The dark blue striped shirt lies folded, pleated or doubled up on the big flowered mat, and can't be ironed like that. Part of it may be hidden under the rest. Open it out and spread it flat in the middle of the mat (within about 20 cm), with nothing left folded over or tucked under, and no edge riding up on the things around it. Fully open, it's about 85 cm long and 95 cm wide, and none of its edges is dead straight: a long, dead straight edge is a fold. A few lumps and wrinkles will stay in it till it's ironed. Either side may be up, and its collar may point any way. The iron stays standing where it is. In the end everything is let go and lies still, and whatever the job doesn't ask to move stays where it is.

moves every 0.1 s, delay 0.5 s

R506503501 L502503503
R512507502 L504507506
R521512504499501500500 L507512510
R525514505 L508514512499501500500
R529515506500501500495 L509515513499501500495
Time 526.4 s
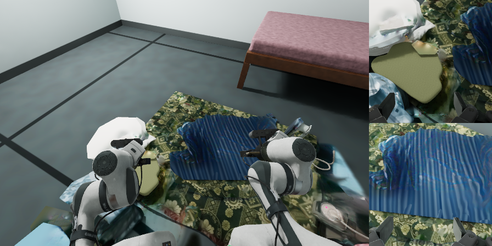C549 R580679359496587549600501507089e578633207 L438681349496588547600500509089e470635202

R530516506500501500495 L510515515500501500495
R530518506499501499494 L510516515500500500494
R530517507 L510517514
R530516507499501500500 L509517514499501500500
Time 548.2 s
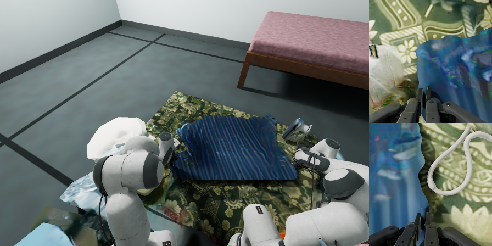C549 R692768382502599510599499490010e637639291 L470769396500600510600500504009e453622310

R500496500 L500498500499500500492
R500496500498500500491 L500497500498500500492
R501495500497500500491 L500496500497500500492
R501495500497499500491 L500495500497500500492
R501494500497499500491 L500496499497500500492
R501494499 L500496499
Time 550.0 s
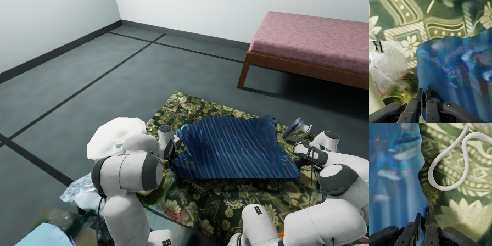C549 R692761382502600500599498490011e634637294 L470764395499600499600501504009e452621308

R500496499498500501491 L500497500499500500492
R500495500497500501491 L500496499498500500492
R500493501497499500491 L499493498497500500492
R499493501497499500491 L499492497496499500492
R499492499496499500491 L499491497496500500492
R500491499496499500491 L499492497496500500492
R499491500496499500491 L499492497497500500492
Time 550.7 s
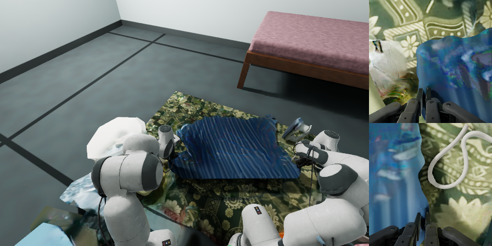C549 R692760381502600497599498490011e633637295 L470763395500600498600501504009e452621308

R499492499497500500491 L499492496497500500492
R499492499496500500491 L499491496497500501492
R499492499496499500491 L499491496496499501492
R499491500496499500491e501502502 L498491496496499500492
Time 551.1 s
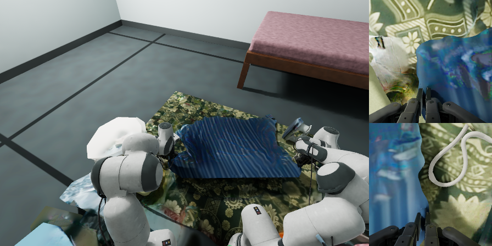C549 R692756381502600493600497491011e632636296 L469761394500600493600501505009e453621307

R499491499497499500491e501501500 L499490496496499500492
R499491498497499501491 L499490495497500500492
R499492499496499501491 L499490495497500500492
R498490500496499500491 L498490494496499500492
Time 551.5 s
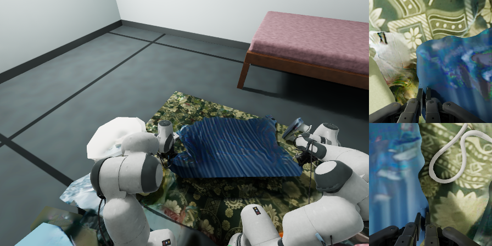C549 R691753381502599488600497491011e631636297 L469758393499599488600502505009e453620306

R498490501496499500491 L498490494496499500492
R499491498496499500491 L499489494496500500492
R499490497496499500491 L499489493496500500492
R498490499496498500491 L498489492496500500492
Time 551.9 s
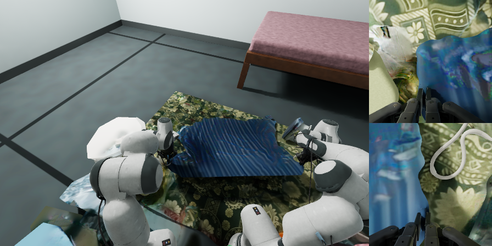C549 R691749381502599483600497492011e630635298 L468754391499599483600502506009e453620305

R498489499496498500491 L497489492497499500492
R498489498496499500491 L498489491497499500492
R498489497496499500491 L498489490496499500492
R498489497496498500491 L498489490496500500492
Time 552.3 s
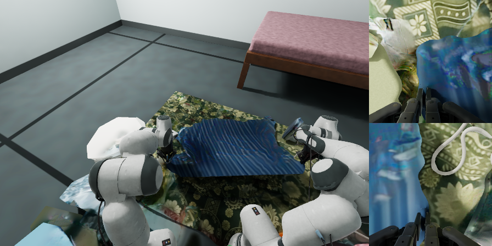C549 R690744380502598478600496493011e629635300 L467750388500597478600502507009e453619304

R498490497496498500491 L497489490496500500492
R497490497496499500491 L498489489497499500492
R498490496496499500491 L498489489497499500492
R498490496496498500491 L498490489497499500492
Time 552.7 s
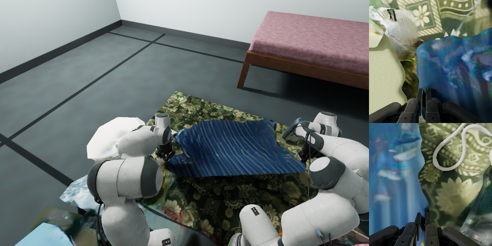C549 R689740380503596473600496494010e628634302 L466746385500596473600502508009e453618302

R497491495497498500491 L498490488497500500492
R497492494497498500491 L498491488497500500492
R497492493497499500491 L498491487497500500492
R497493493497499500491 L497492487497499500492
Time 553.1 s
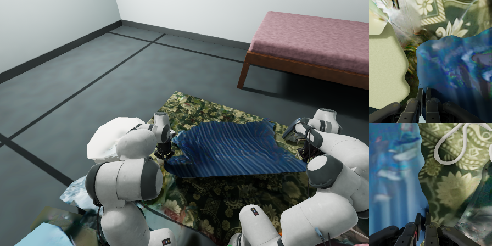C549 R688735379503595468600495495010e626634303 L465742381501595468600502509009e454616300

R497494494497498500491 L498493487
R497494492497498500491 L498493486498500500492
R498495491 L498493485498500500492
R498496489498499500491e500496492 L499494486
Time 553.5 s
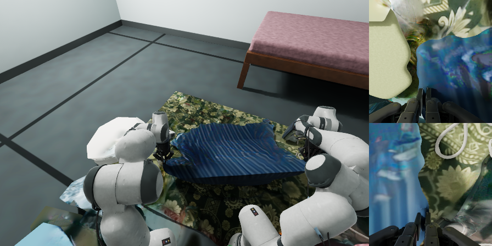C549 R687731377504593464600495497011e625632303 L464738376501593464600502510009e454615297

R498496489 L499495486498500500492
R498497488498499500491 L499495485
R498497489 L499496487
R498498489 L499497487499500500492
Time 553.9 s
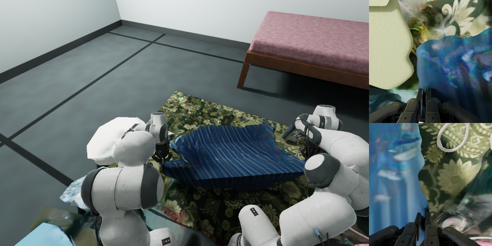C549 R686728374505592461600494498011e624631302 L463736370502592461599503511009e455613293

R499498488499499500491 L500497487
R499499487 L500497488
R499500489 L500497488
R499501489 L500498488
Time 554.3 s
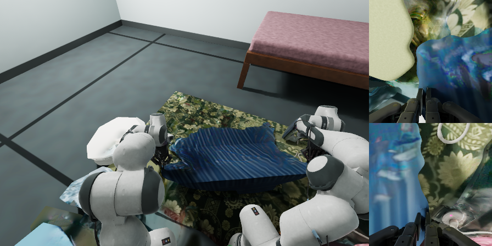C549 R685726369505591459600494499011e623628300 L462734365502591459599503511009e456612289

R499501489 L500500488
R499501490 L500500489
R498501490 L500500490
R498502490 L500500490
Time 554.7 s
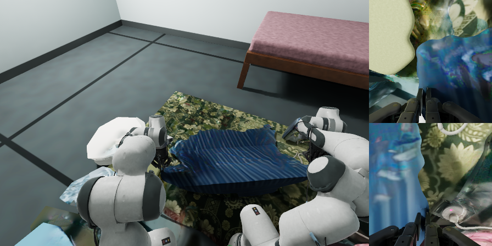C549 R686725364505591458600494499011e621626297 L463733360502591458599503511009e458610285

R498503490 L500501490
R499503490 L500501490
R499502490 L500500490
R499503490 L500501490
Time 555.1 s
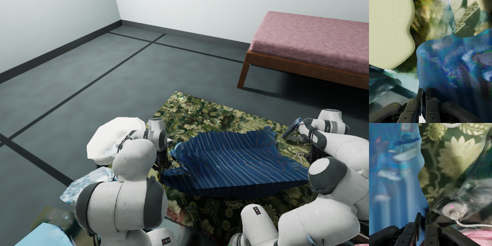C549 R686724360505591458600494499011e619623295 L463733355502591458599503511009e459609281

R498503491 L500502491
R498503491 L500502491
R499503491e499497491 L500501491
R499503491501499500491e499497490 L500501491502500500492
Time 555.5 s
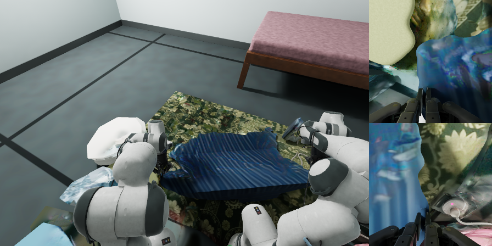C549 R686725356505591458600494499011e618621292 L463733351502591458599502511009e460608278

R499504491 L501502491
R499505491 L500503491
R499503493501499500490 L500502492
R499503495 L501501496
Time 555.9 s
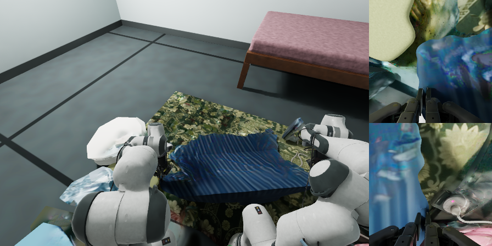C549 R685725352505591459600494499011e616620290 L462734347502591458599503511009e461608274

R499503495 L501501495
R498503495 L500501495502501500492
R498503495 L500502495
R499502496 L500501495
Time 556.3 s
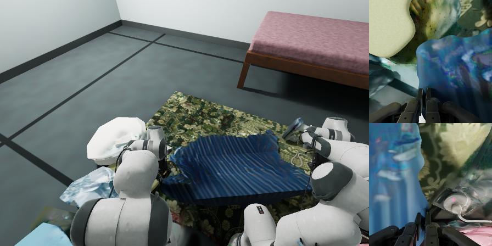C549 R686727348505591460600494499011e616618288 L462735344503591459599502511009e463607270

R499502498 L501501498
L500500500
hold
hold
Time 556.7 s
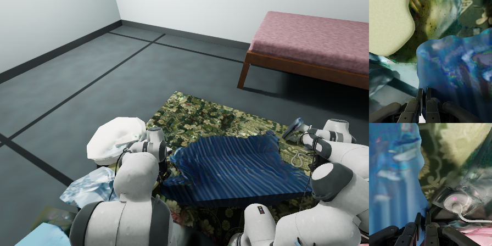C549 R686727346505592460600494499011e615618287 L462735342502592461599502511009e463607269

hold
hold
hold
hold
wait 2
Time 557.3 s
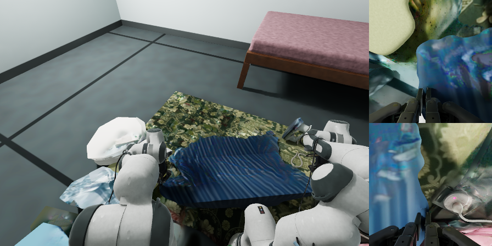C549 R686728346505592460600494499011e614617286 L462735341503592461599502511009e464607267

R499501502501500500491 L501501502
R499501504 L501502504
R499503507 L501503507501499500492
R500503509501500501490 L501504510
R500505512502500501491 L501504513501500500492
R501506513 L502504514501500500492
R500505514 L502504515
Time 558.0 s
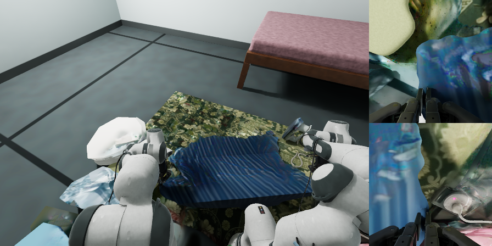C549 R686728346505592461600494500011e615617286 L462735342502592461599502510009e463607268

R500504515501500500491 L502504514501499500492
R500503513 L502503514
R500503512 L502503513
R500503512500501501491 L501502513501500500492
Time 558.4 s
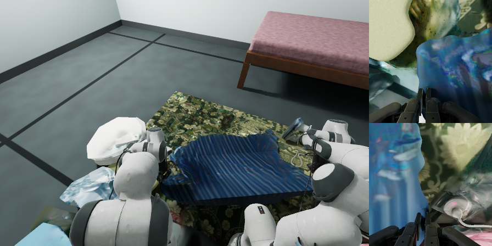C549 R685729350505593463600495500010e616619287 L462737346502593463599502510009e462608271

R500503512 L502502513
R501502511501501500491 L502502512
R500502511 L502502512
R500502511 L502502512
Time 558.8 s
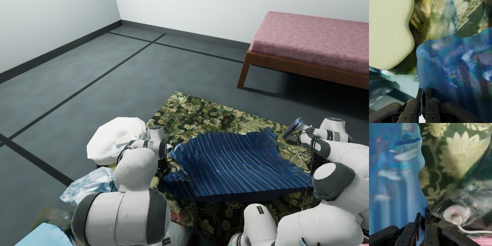C549 R685731356505593465600494500010e619621289 L462738351502593464599502511009e461608276

R501503512 L502501511
R501503512 L502500511500500500492
R500502511 L501501510
R500501511 L501501510
